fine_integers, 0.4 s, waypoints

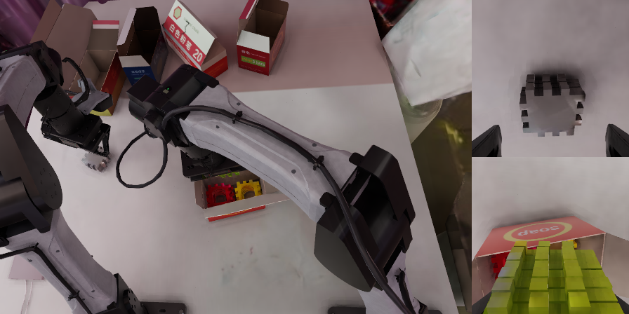R 259 54 138, 14 -18 -97, 15 -97 20, 51. L 339 359 59, -7 -2 -100, -32 -95 4, 72. Camera 2 -6 722, 42 7 -90, 3 -100 -6
25888,5386,13774,29357,2364,1826,5052,33884,35861,5917,30678,-5068,-1067,7214

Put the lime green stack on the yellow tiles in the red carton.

24255,2937,9757,28453,2156,609,4610,34017,35917,1867,30950,-5276,-332,7324
